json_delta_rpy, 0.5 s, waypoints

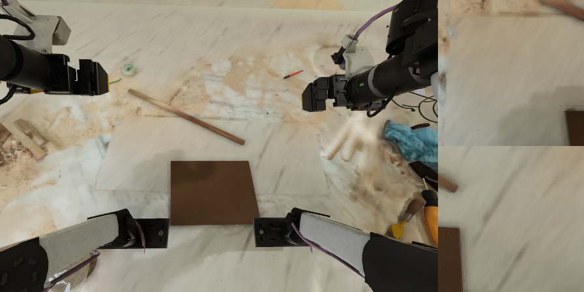R 276 -276 387, 42 4 -91, 6 -100 -1, 93. L 284 284 426, 51 2 -86, 2 -100 -1, 94. Camera 6 -4 708, 44 -3 -90, -1 -100 3

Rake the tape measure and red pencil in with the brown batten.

{"right": {"position": {"x": 36.6, "y": 54.9, "z": -120.0}, "rotation": {"roll": 0.4, "pitch": -3.6, "yaw": 28.7}, "grip": 0.85}, "left": {"position": {"x": 48.4, "y": -1.0, "z": 47.4}, "rotation": {"roll": -0.3, "pitch": -28.3, "yaw": 8.8}}}
